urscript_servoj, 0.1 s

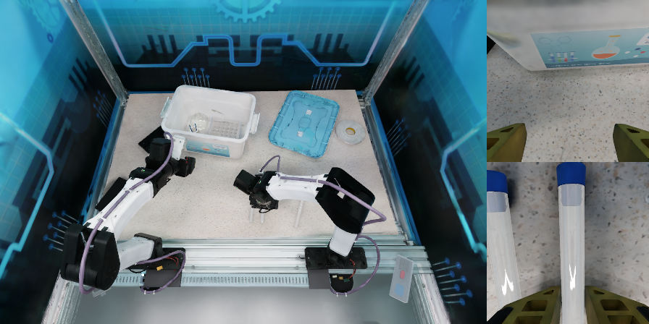R joints 56 102 57 -41 14 64, 201 -71 15, 23 -7 -97, -13 -99 4, 14. L joints -14 67 38 -17 0 0, 320 227 132, 68 -16 -71, -23 -97 0, 58. Camera -165 2 959, 50 0 -87, 0 -100 0
servoj([0.9833, 1.7732, 0.9886, -0.7129, 0.2386, 1.1128]) # right
rq_move(217) # right
servoj([-0.2357, 1.1622, 0.6710, -0.2990, 0.0051, -0.0023]) # left
rq_move(96) # left

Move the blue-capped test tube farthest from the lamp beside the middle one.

servoj([0.9860, 1.7072, 1.0664, -0.8496, 0.2394, 1.1160]) # right
rq_move(233) # right
rq_move(97) # left
